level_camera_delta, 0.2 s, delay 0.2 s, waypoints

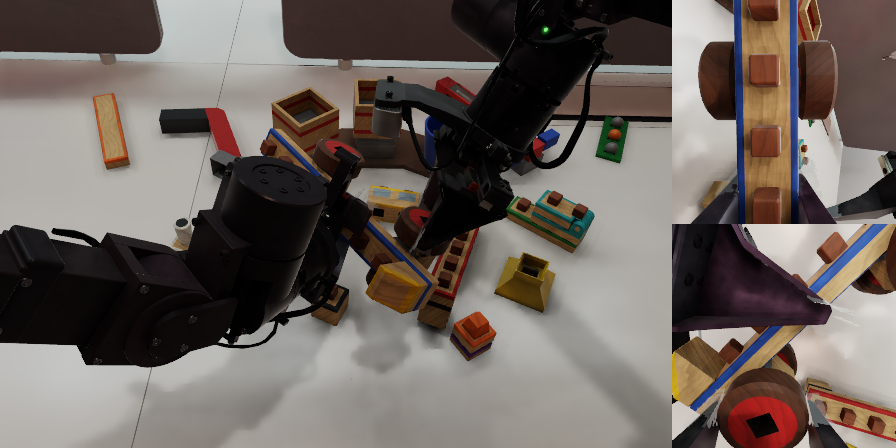R 90 371 344, -46 86 -23, 12 32 94, 51. L 23 399 372, 45 43 78, 37 -89 27, 31. Camera 533, 2 74 68, 100 -2 0

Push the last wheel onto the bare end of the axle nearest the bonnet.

R498504500500500500459 L504490503503500496469
